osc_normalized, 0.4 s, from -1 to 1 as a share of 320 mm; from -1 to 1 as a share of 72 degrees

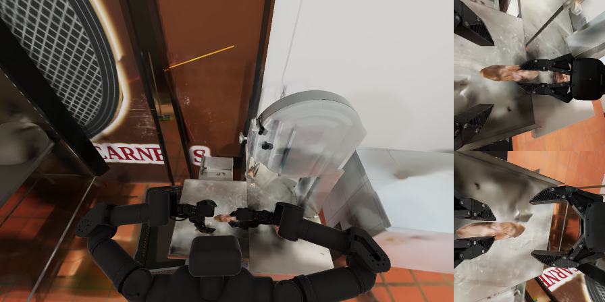R 330 -56 646, 22 65 -73, 97 -4 26, 29. L 322 19 662, 21 -60 -77, -97 0 -25, 102. Camera -72 -46 1602, 67 3 -74, 4 -100 0

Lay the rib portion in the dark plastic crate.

[-0.012, 0.011, -0.003, 0.000, -0.001, 0.016, 1.00, 0.000, 0.000, 0.000, 0.000, 0.000, 0.000, -0.91]
